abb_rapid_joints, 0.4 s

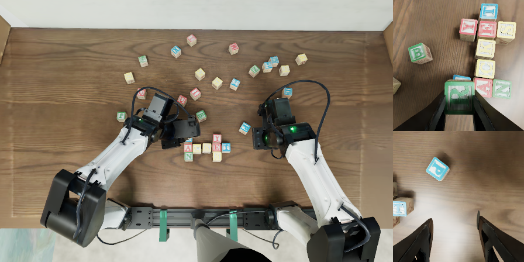R joints 9 74 50 -52 0 5, 255 -208 111, 24 4 -97, 8 -100 -2, 49. L joints -25 87 51 -30 24 54, 271 48 88, 15 -52 -84, -99 -13 -10, 28. Camera 29 18 909, 30 -1 -95, 1 -100 1
T_ROB_R: MoveAbsJ [9.1,73.7,50.3,-51.8,-0.3,5.4], vmax, fine, tool0;
T_ROB_R: g_MoveTo 49.3;
T_ROB_L: MoveAbsJ [-25.3,87.3,50.7,-30.3,24.3,54.5], vmax, fine, tool0;
T_ROB_L: g_MoveTo 28.0;

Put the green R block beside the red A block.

T_ROB_R: MoveAbsJ [9.6,75.0,54.4,-54.4,-0.5,3.2], vmax, fine, tool0;
T_ROB_R: g_MoveTo 49.7;
T_ROB_L: MoveAbsJ [-20.1,80.0,44.3,-32.7,28.7,64.9], vmax, fine, tool0;
T_ROB_L: g_MoveTo 17.7;
